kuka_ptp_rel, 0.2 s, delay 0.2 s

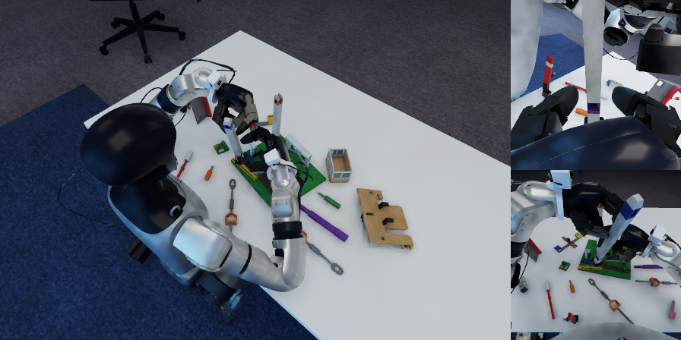R joints -28 -43 22 -27 34 25 14, 245 1 183, -44 87 -23, 80 49 35, 36, tips -14 62 130, -15 107 127, -49 43 59. L joints -61 40 -18 -13 -44 42 -44, 215 -2 275, -77 -55 -32, 53 -83 17, 16, tips 6 70 125, 7 93 131, 46 40 57. Camera -106 -358 794, 43 39 -81, 67 -74 0

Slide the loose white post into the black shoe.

R: GRIP(33.0)
L: GRIP(0.0)
